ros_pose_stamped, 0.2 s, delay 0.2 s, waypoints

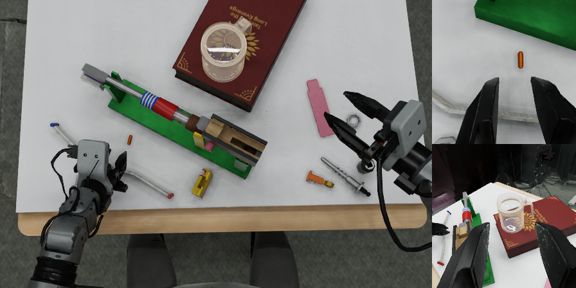R 292 -193 290, 70 68 -21, 68 -73 -12, 40. L 283 173 34, 69 -24 -68, -22 -97 12, 28. Camera 125 -11 952, 18 -1 -98, -4 -100 0
right_pose: {position: {x: 0.2918, y: -0.1927, z: 0.2905}, orientation: {x: -0.737, y: -0.249, z: -0.567, w: 0.273}}
right_gripper: {position: 0.0402}
left_pose: {position: {x: 0.2832, y: 0.1730, z: 0.0339}, orientation: {x: 0.913, y: -0.077, z: 0.389, w: 0.098}}
left_gripper: {position: 0.0280}

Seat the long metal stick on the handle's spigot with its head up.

right_pose: {position: {x: 0.2940, y: -0.1427, z: 0.3305}, orientation: {x: -0.736, y: -0.314, z: -0.567, w: 0.197}}
right_gripper: {position: 0.0412}
left_pose: {position: {x: 0.2938, y: 0.1866, z: 0.0399}, orientation: {x: 0.895, y: -0.001, z: 0.402, w: 0.192}}
left_gripper: {position: 0.0281}
